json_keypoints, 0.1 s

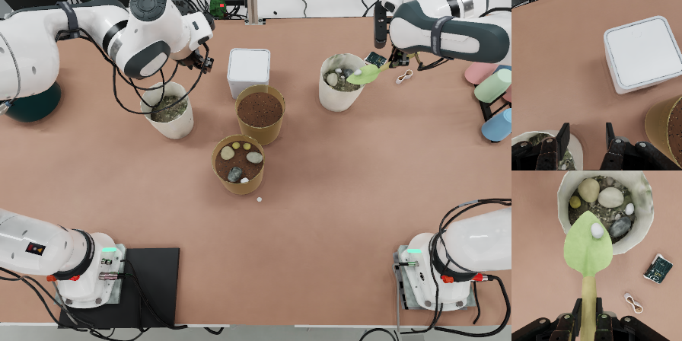R 547 -410 253, 9 -9 -99, 99 -7 10, 19. L 537 185 254, 34 -6 -94, -33 -94 -5, 45. Camera -90 -18 1016, 35 3 -94, 0 -100 -3
{"right": {"points": [536.1, -399.5, 372.4, 527.7, -408.4, 251.4, 566.4, -411.3, 255.2]}, "left": {"points": [496.9, 192.6, 366.3, 526.8, 154.5, 251.9, 547.9, 215.4, 255.4]}}

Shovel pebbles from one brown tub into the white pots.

{"right": {"points": [547.8, -374.1, 377.6, 546.1, -401.7, 260.4, 565.9, -403.3, 262.2]}, "left": {"points": [487.0, 208.2, 357.0, 540.6, 175.1, 249.9, 544.5, 239.3, 251.3]}}
